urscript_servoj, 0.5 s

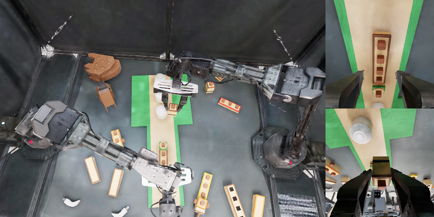R joints -21 20 -9 16 83 68, 100 -37 133, -29 3 -96, -5 -100 -2, 31. L joints -19 40 -30 14 87 60, -119 -23 76, 27 5 -96, -14 99 1, 47. Camera -260 -17 867, 44 2 -90, 8 -100 1
servoj([-0.3618, 0.3520, -0.1578, 0.2831, 1.4444, 1.1950]) # right
rq_move(129) # right
servoj([-0.3327, 0.7010, -0.5168, 0.2489, 1.5269, 1.0465]) # left
rq_move(62) # left

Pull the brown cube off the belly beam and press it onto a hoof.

servoj([-0.2270, 0.5767, -0.4996, 0.2767, 1.5200, 1.2327]) # right
rq_move(255) # right
